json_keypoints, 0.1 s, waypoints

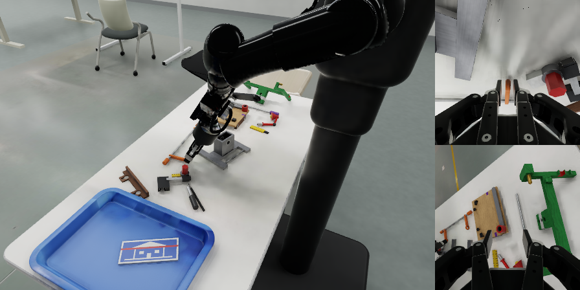R 358 -321 184, 53 35 -77, -19 -83 -52, 49. L 415 171 25, 46 8 -88, -17 98 0, 21. Camera -76 807 677, 41 -69 -60, -86 -52 1
{"right": {"points": [293.7, -363.0, 276.5, 364.4, -291.9, 202.2, 351.0, -349.1, 166.6]}, "left": {"points": [359.0, 161.8, 130.5, 411.1, 191.4, 24.6, 418.1, 151.5, 24.6]}}

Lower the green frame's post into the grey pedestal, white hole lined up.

{"right": {"points": [234.3, -405.5, 228.2, 315.4, -331.8, 168.8, 307.3, -385.8, 129.1]}, "left": {"points": [347.0, 160.6, 151.5, 398.8, 190.8, 45.4, 406.0, 149.9, 45.5]}}
